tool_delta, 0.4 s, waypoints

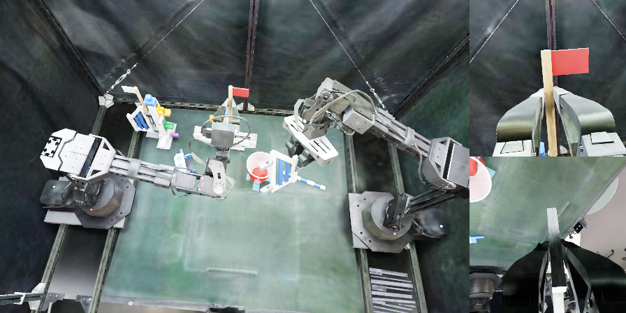R 166 651 269, -10 94 -33, 47 -25 -84, 12. L -4 574 413, 14 -16 98, 99 -1 -14, 10. Camera 984, 1 91 42, 100 -1 0

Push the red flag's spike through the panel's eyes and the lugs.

R513480542502495518488 L506501554501512501490
